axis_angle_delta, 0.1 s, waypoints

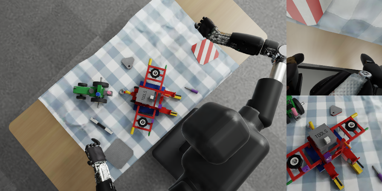R 395 -436 82, 18 -54 -82, 95 32 0, 97, tips 14 -14 143, -3 106 139, -2 40 81, -17 39 79, -33 39 78. L 353 407 70, 34 28 -90, 63 -78 0, 96, tips 8 -12 144, 23 108 135, 14 40 79, 28 40 75, 44 41 72. Camera 292 112 1104, 7 -7 -99, -70 -72 0

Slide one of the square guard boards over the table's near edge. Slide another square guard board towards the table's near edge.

right position: -0.4 0.4 -0.2; rotation: -0.25 0.47 0.84 0.2; gripper: 8.6; thumb: 0.0 0.2 0.1; index: 0.0 -0.2 0.1
left position: -0.6 -0.3 -0.2; rotation: 0.95 -0.31 -0.07 0.2; gripper: 8.7; thumb: 0.0 0.1 0.0; index: 0.0 -0.1 0.0
